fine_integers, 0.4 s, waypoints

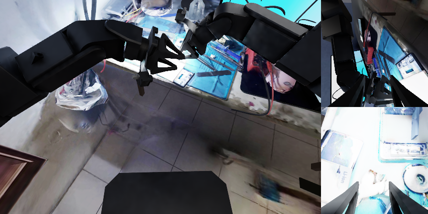R 654 -61 22, 18 58 -80, 95 -31 -1, 47. L 522 -26 100, -1 -92 -40, 5 39 -92, 40. Base. Camera 219 23 374, 51 -1 -86, -2 -100 0
65397,-6052,2211,-21594,-15570,-7203,4662,52224,-2643,9965,724,26095,-17180,3970,0,0,0

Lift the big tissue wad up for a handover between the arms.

65399,-6058,2215,-21607,-15562,-7199,6852,52214,-2645,9974,724,26095,-17182,3960,-7,2,1
